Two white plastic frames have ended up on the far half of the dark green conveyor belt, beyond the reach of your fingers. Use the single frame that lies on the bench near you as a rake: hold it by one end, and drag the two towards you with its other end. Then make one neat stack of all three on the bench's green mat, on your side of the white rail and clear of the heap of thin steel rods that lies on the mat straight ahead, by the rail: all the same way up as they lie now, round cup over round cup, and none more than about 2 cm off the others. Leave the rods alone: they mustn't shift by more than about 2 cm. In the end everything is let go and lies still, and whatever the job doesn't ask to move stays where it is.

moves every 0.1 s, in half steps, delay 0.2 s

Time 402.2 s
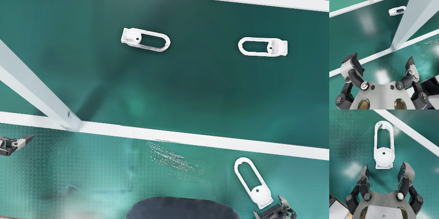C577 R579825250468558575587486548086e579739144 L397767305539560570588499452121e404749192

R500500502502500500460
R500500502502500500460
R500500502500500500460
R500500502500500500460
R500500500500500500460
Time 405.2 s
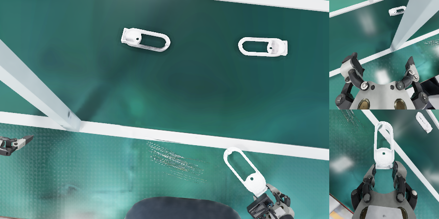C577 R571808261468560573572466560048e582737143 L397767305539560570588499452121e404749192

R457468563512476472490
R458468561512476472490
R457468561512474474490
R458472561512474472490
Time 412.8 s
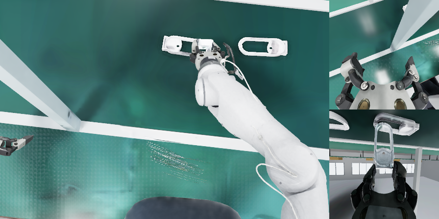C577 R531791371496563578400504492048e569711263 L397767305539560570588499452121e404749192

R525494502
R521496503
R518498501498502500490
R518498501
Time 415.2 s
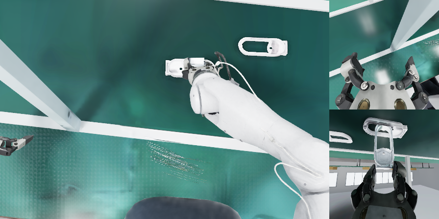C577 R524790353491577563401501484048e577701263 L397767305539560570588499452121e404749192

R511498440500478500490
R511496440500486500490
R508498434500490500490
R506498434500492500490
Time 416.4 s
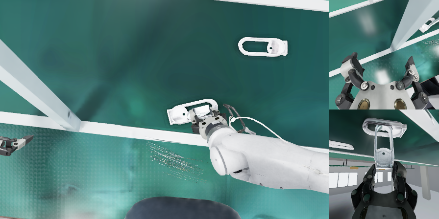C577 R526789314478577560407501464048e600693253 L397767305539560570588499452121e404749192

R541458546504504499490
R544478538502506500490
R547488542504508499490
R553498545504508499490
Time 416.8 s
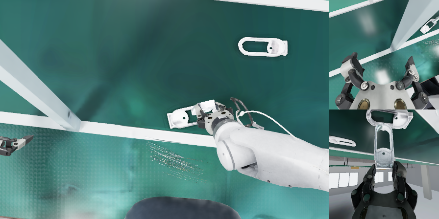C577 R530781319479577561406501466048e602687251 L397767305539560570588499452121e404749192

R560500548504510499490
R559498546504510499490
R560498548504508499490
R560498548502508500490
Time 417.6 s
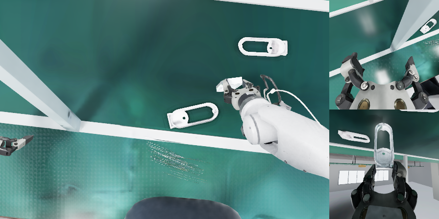C577 R551780336485574565403502476048e605686248 L397767305539560570588499452121e404749192

R561502545502510500490
R559502546504510499490
R557502544502508500490
R555502544502508502490
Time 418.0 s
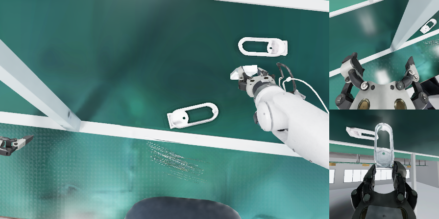C577 R563780345489573568402503481048e605688249 L397767305539560570588499452121e404749192

R551500543502508500490
R532502526502506500490
R523500521
R523500521502504502490
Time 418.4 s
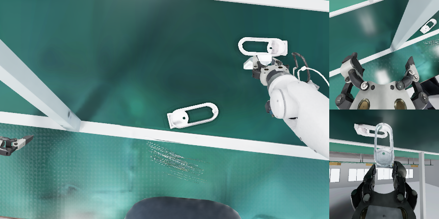C577 R573780353492572569401503486048e604690250 L397767305539560570588499452121e404749192

R526498522
R519500517500504500490
R514500514
R510500513
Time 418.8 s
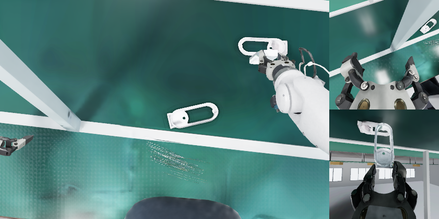C577 R578780357494571570401503489048e603691250 L397767305539560570588499452121e404749192

R510500511502502502490
R512500510
R512500510
R510498511500502500490
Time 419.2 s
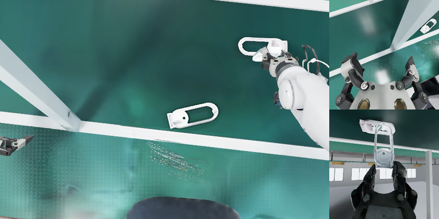C577 R581781359495571570401503490048e602692251 L397767305539560570588499452121e404749192

R503500506
hold
hold
hold
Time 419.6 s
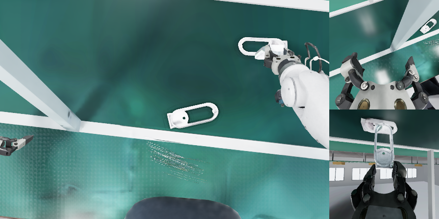C577 R582781361495571570400503491048e601693252 L397767305539560570588499452121e404749192

hold
R500504530502502500490
R501510559
R499510551
R498522541500502500490
R500534540
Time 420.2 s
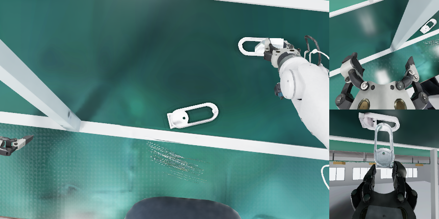C577 R582782369496570571400503491048e595698256 L397767305539560570588499452121e404749192

R498542527
R497546509
R506528483494502499490
R515508467490504499490
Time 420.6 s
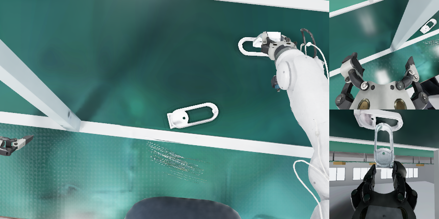C577 R583789374496571571400502492047e588704259 L397767305539560570588499452121e404749192

R515494449488506502490
R510492434488510502490
R501494449490508501490
R499494450496506501490
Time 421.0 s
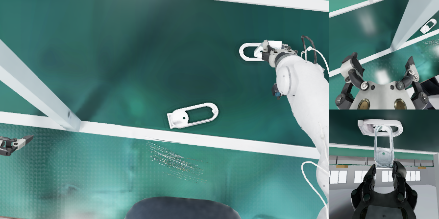C577 R584790364499576565400502497047e593701256 L397767305539560570588499452121e404749192

R501496437500508500490
R501500437498508500490
R501498437498508500490
R500496433500508500490
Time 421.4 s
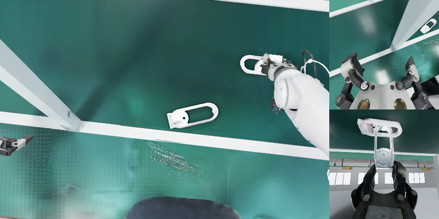C577 R584790353502578563400502502047e602696251 L397767305539560570588499452121e404749192

R499498437e543496461
R501498437e542498457
R500498431
R501500437
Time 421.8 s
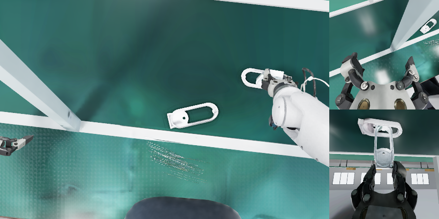C577 R583789341505577563400502505047e609693244 L397767305539560570588499452121e404749192

R503498437
R502498431
R501500437
R501500437
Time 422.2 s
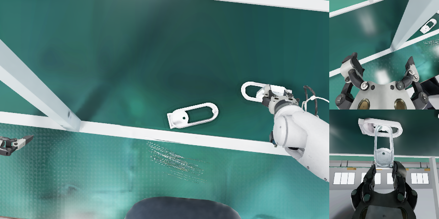C577 R583790328505578563400502505047e616692237 L397767305539560570588499452121e404749192

R502496433
R501500439
R501498441
R500498435
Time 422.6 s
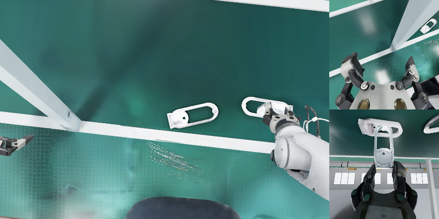C577 R582790317505578563400502505047e621692229 L397767305539560570588499452121e404749192

R502468459500502502490
R503438491
R503438504504512512490e512476470
R500464486502522524490e513494464
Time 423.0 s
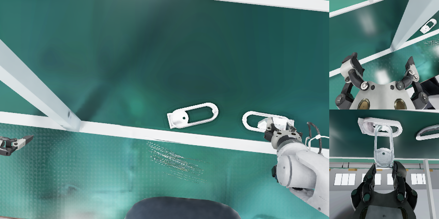C577 R582787307504578562400501506047e625691221 L397767305539560570588499452121e404749192

R498490472498526529490
R498500472500526528490
R496506470500526528490
R497508466498526531490
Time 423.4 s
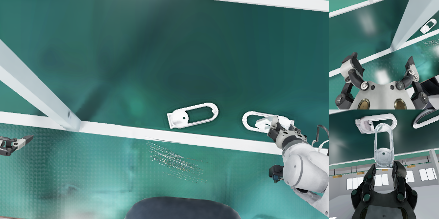C577 R582780304501579562403485520047e627690214 L397767305539560570588499452121e404749192

R497508468498524531490
R498508470498526529490
R497508468498526529490
R495508468498526529490
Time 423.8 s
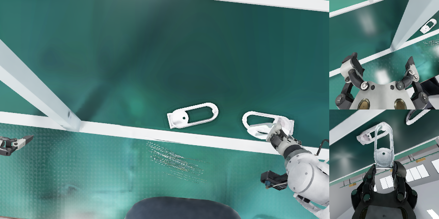C577 R581782298495579561416464540047e629694205 L397767305539560570588499452121e404749192

R499512468498526529490
R497510468498526529490
R499512468498526529490
R497512468498526529490
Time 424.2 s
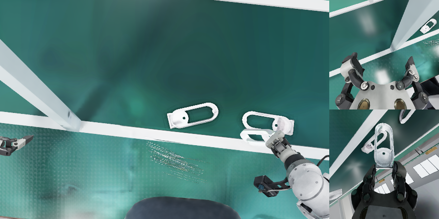C577 R580784292490578562431450552047e630696199 L397767305539560570588499452121e404749192

R497516466498526529490
R497516466498526529490
R499518464496524529490
R497516466496524529490
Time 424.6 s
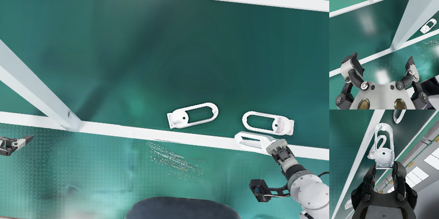C577 R579786287485576564454438563047e629698192 L397767305539560570588499452121e404749192

R497518466496526529490
R497518466498526529490
R497520464498526529490
R497522464496526529490
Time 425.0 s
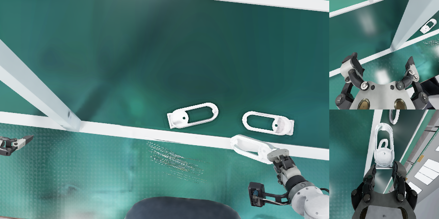C577 R578789281481573566480431570047e629699186 L397767305539560570588499452121e404749192

R495524464496524529490
R497524466496524529490
R499526464496526529490
R497524466496526527490
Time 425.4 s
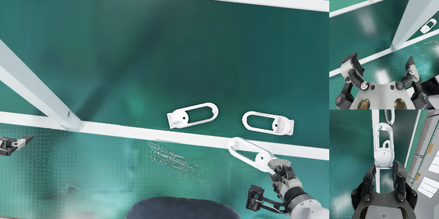C577 R577792275478569569508431572047e628699182 L397767305539560570588499452121e404749192

R497526464496524527490
R495526466496524529490
R495530464496524529490e504498524
R495530464496524529490e505500532
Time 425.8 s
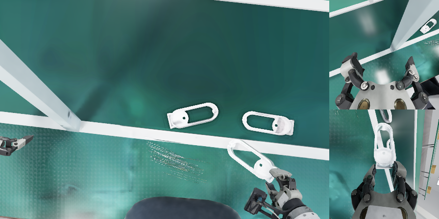C577 R577796269477565572535436568047e628699181 L397767305539560570588499452121e404749192

R492534461496522529490
R492534461496522527490
R492534463496522527490
R491532465496522529490
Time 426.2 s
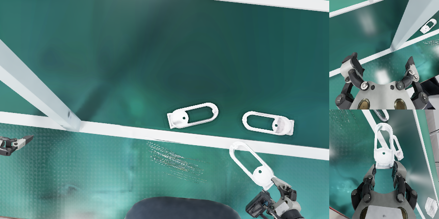C577 R577802262478560577563449559047e629700188 L397767305539560570588499452121e404749192

R490532463496522529490
R490532463496522529490
R491532465496520525490
R492526471497516521490
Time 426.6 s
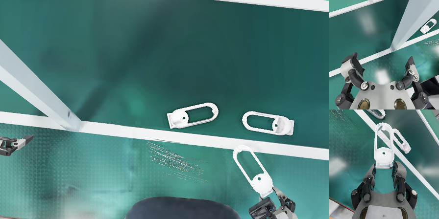C577 R576807257479557580580463547047e629703195 L397767305539560570588499452121e404749192

R491520477499512518490
R494514485498506510490
R494512489497506509490
R497510490499508510490
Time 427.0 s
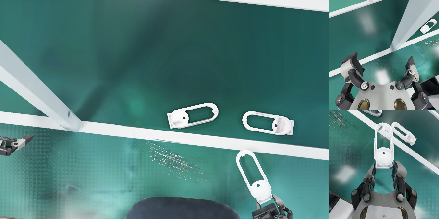C577 R575811252481555581589475538047e628709199 L397767305539560570588499452121e404749192

R496510486499508510490
R496512486498508510490
R496512486498508510490
R497508490499506508490
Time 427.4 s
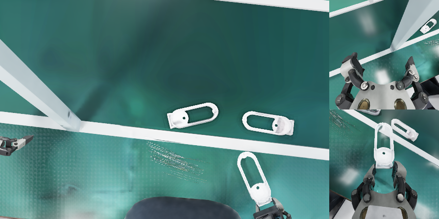C577 R575814250482555582593482532047e627711200 L397767305539560570588499452121e404749192

R497504492
hold
hold
hold
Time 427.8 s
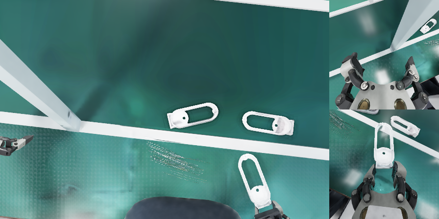C577 R575815249482554582594486530047e627713201 L397767305539560570588499452121e404749192

hold
R500516500
R500528498
R497530496
R495518497
R498514498
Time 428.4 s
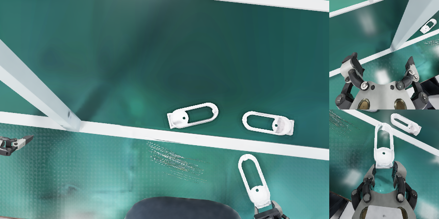C577 R575818249483554582594486529047e626715202 L397767305539560570588499452121e404749192

R500514498
R500516498
R498516498
R498516498
